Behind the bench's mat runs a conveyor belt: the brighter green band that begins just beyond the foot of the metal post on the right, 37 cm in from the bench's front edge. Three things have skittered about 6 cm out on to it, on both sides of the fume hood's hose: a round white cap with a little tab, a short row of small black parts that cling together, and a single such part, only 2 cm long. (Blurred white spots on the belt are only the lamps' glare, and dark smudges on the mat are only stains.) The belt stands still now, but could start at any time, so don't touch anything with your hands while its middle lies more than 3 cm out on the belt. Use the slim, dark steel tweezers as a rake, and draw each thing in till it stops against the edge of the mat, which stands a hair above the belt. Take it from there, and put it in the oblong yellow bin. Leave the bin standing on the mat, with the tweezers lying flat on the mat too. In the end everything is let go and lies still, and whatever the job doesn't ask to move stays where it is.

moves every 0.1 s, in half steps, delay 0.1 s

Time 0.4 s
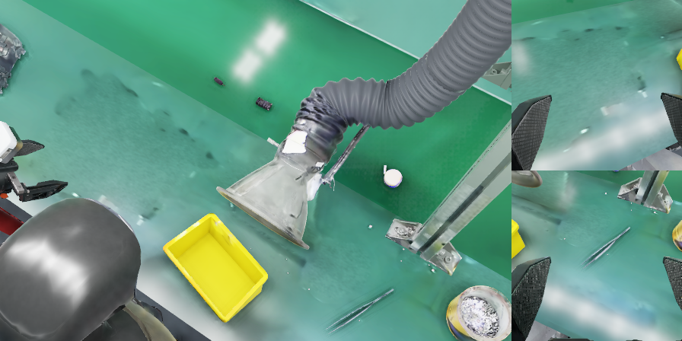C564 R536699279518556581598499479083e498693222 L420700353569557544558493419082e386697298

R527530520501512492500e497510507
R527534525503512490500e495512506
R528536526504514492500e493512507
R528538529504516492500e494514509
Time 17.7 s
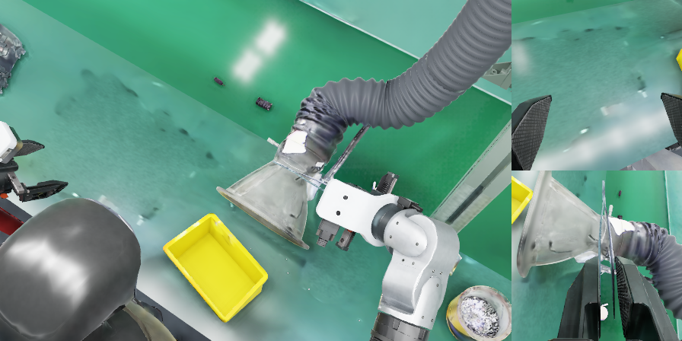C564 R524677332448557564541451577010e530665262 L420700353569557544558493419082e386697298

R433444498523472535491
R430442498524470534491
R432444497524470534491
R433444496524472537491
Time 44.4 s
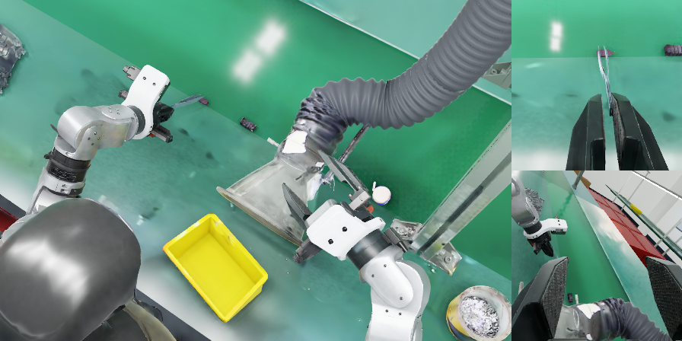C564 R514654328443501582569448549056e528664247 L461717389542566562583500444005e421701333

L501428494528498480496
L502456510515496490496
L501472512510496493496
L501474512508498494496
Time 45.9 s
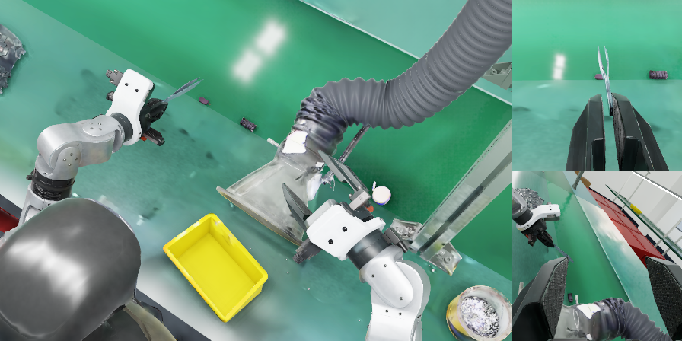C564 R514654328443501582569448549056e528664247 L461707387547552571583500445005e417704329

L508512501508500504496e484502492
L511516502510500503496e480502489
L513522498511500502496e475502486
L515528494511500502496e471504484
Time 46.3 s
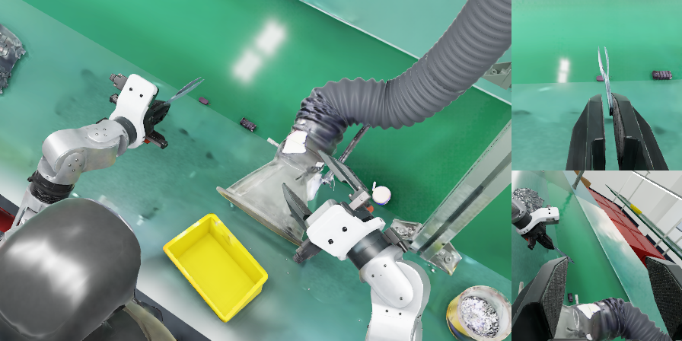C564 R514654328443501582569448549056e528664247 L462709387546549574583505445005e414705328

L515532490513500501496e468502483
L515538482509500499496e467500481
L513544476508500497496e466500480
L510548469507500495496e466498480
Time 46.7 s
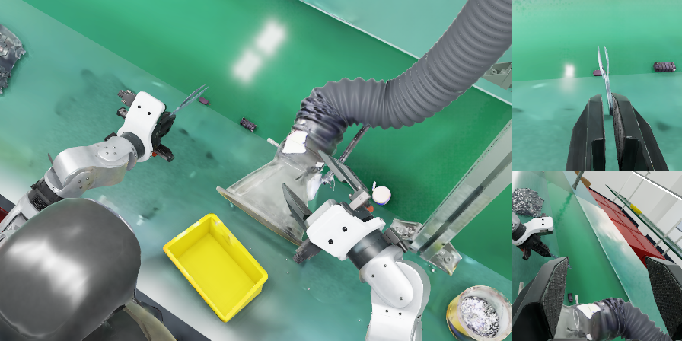C564 R514654328443501582569448549056e528664247 L464716384545545577583510445005e408705324

L503552463504500495496e467496477
L497554458500498493496e467496477
L490554455497496492496e468494479
L485552452495494493496e469492478
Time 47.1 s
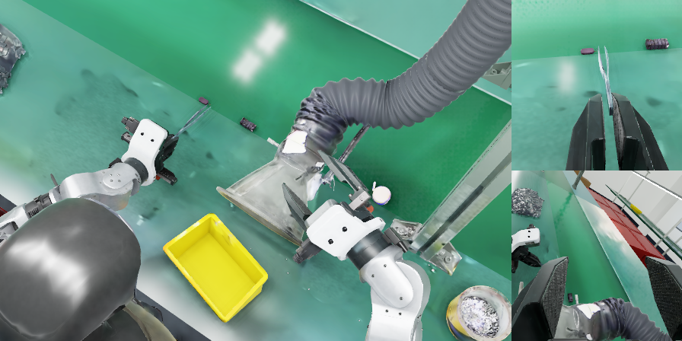C564 R514654328443501582569448549056e528664247 L464725378546543577583509446005e402704321

L480550451493494493496e472492481
L477552450491494494496e473492480
L473556451489496498496e476492480
L472552456488496501496e480494482
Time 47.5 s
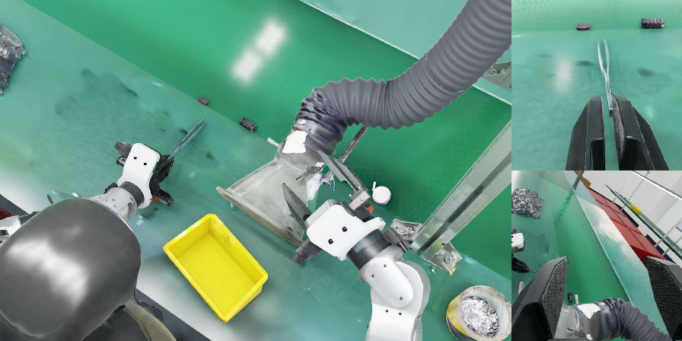C564 R514654328443501582569448549056e528664247 L461731370546541579586503448005e398703318

L473542465490496502495e484494487
L480532475492496503495e489496491
L486524483493498505496e494498495
L488518489493498505496
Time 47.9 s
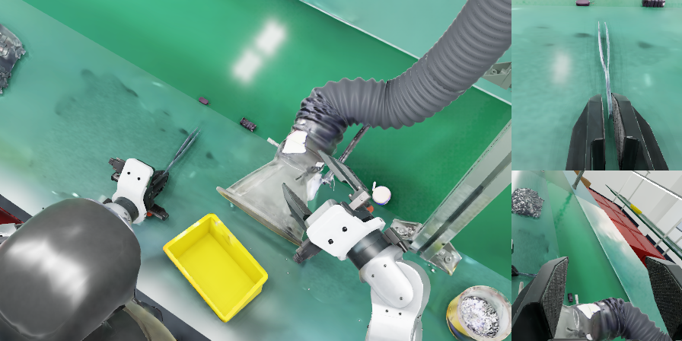C564 R514654328443501582569448549056e528664247 L459736366545543578586500450005e395702316

L489516491495498506496
L490516493496498505496
L490516493
L493514493
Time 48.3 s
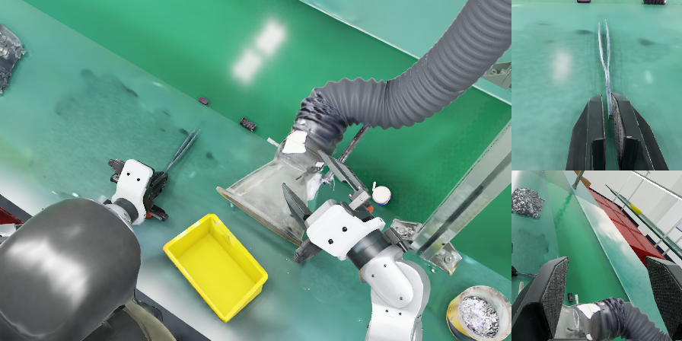C564 R514654328443501582569448549056e528664247 L458736365545544578587500450005e395702316

L494514495
L495510496
L495508496
L498504497
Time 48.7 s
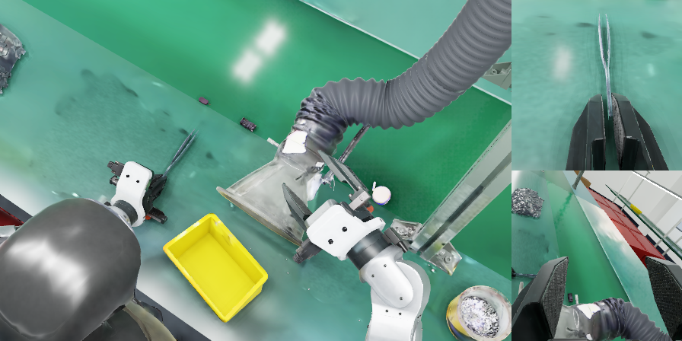C564 R514654328443501582569448549056e528664247 L457738365544546577587500451005e395702316

hold
hold
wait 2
L501498502500500500538
L501498502500502500538
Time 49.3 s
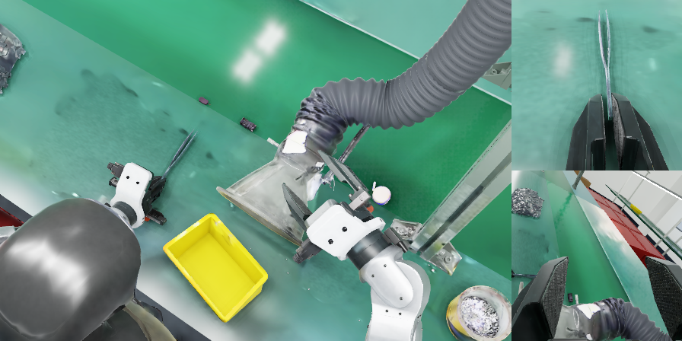C564 R514654328443501582569448549056e528664247 L457739364543547577587501451009e395702315

L502494503500500497528
L502492503502500496508
L502492503
L502494503
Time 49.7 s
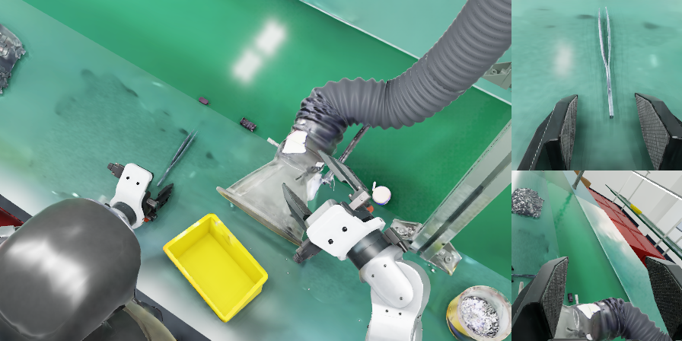C564 R514654328443501582569448549056e528664247 L457739364543547577587502450041e395702315

hold
L505482511
L509464520
L524440552
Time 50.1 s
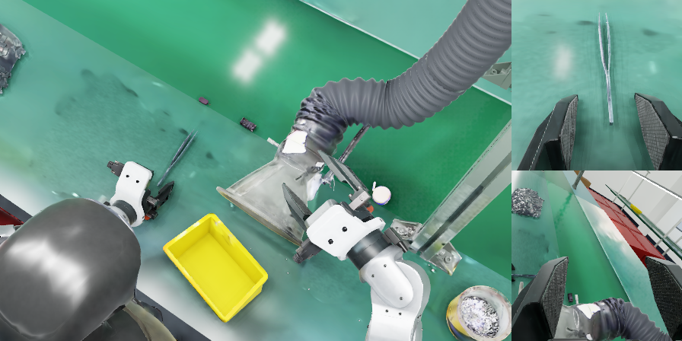C564 R514654328443501582569448549056e528664247 L457737365544546577587501450041e395701317

L537426579
L525450560
L504484527
L492504506
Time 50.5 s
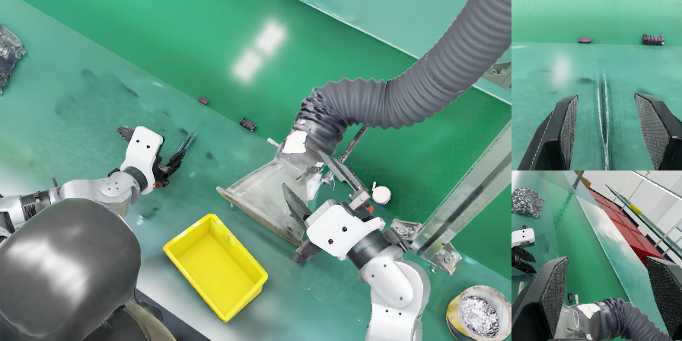C564 R514654328443501582569448549056e528664247 L463726375545545577586500449041e399699325

L495500506
L495498506
L495498506
L496498505
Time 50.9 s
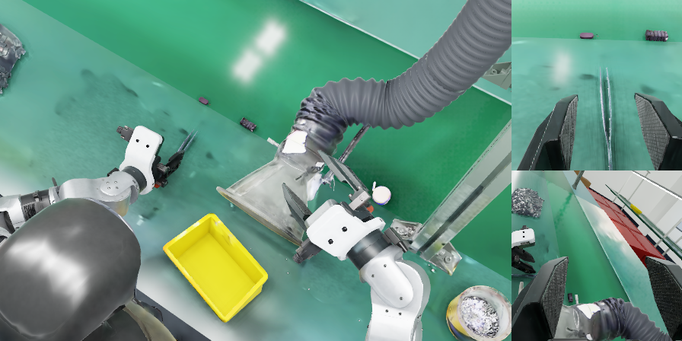C564 R514654328443501582569448549056e528664247 L462727375544546577587500450041e399698325

hold
hold
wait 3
L502502503e502500503
L506508508497500500500e507502507
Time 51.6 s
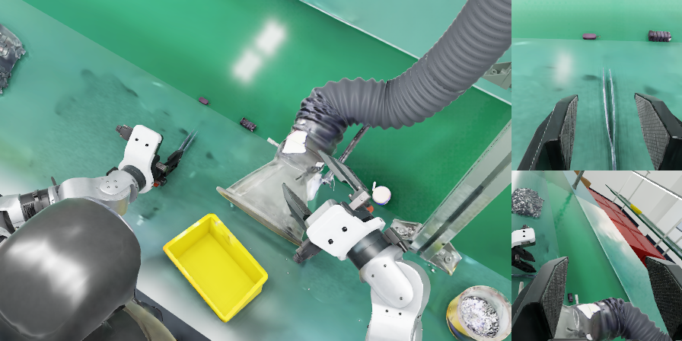C564 R514654328443501582569448549056e528664247 L462726376544546577587501450041e399698325

L512518516496500501500e516502513
L519530523491502501500e525504519
L525540532488502501500e533502523
L525544539488502501500e538500527
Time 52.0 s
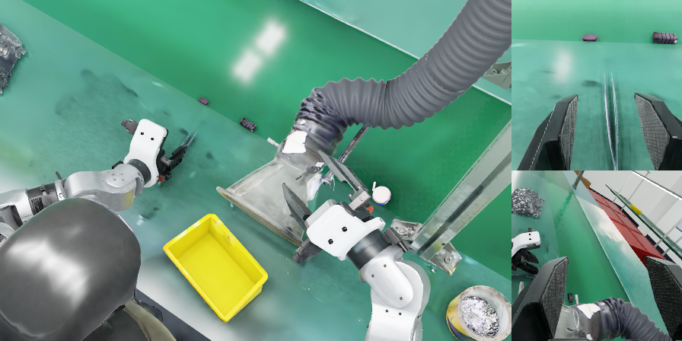C564 R514654328443501582569448549056e528664247 L464729380544548576587500450041e402698328

L524544544490502502500e544498530
L523540550492500503500e546494531
L521532554492500503500e549490531
L518524556e550486529
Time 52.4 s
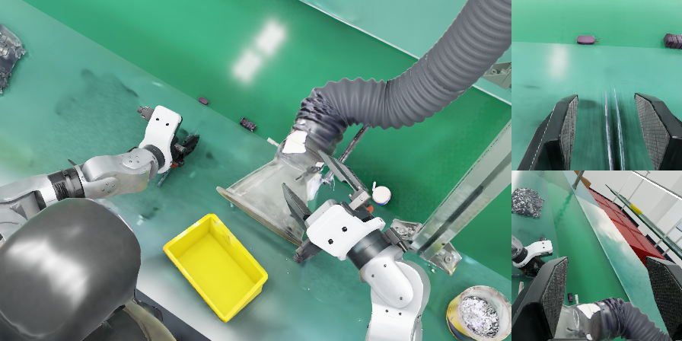C564 R514654328443501582569448549056e528664247 L469734389544552573586498450041e410698333

L513514557498498504500e548484527
L511504554e546482524
L507496551502498503500e541480520
L505492545504498502500e534482517
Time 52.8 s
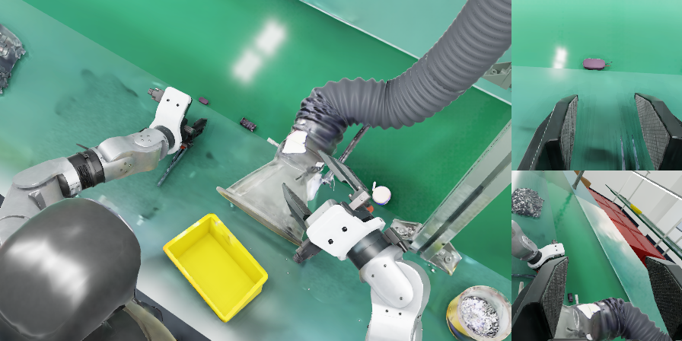C564 R514654328443501582569448549056e528664247 L472735399543553573587499450041e418695338

L503490535e528484512
L502492523504498502500e517490507
L502494510e510494503
L505496504
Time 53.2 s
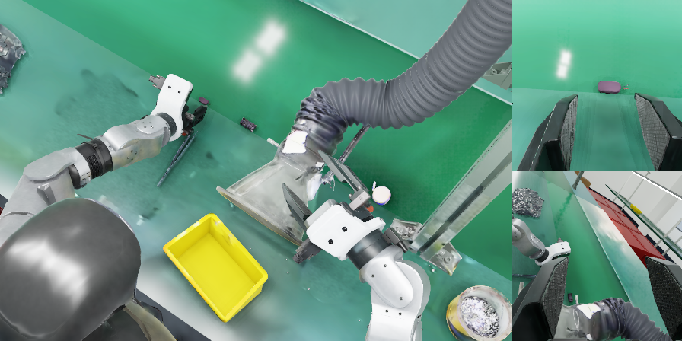C564 R514654328443501582569448549056e528664247 L472734404541552575588501452041e422693340

L507494503
L507492503
L507492503
L507492503
